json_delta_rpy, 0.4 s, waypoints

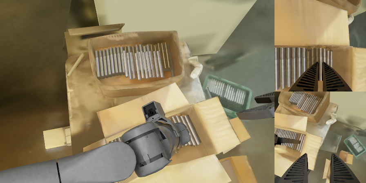R 498 -355 922, 14 28 -95, 50 -85 -17, 71. L 470 -182 776, 18 -40 -90, 27 -86 44, 10. Base. Camera 375 -15 1508, 31 -6 -95, -10 -99 3

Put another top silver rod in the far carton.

{"right": {"position": {"x": 0.5, "y": 0.1, "z": 0.0}, "rotation": {"roll": -0.1, "pitch": 0.2, "yaw": 0.0}, "grip": 0.60}, "left": {"position": {"x": -12.9, "y": 5.5, "z": 20.0}, "rotation": {"roll": 0.2, "pitch": -0.2, "yaw": -0.8}, "grip": 0.03}, "base": {"forward": 0.0, "left": 0.0, "turn_left": -0.1}}
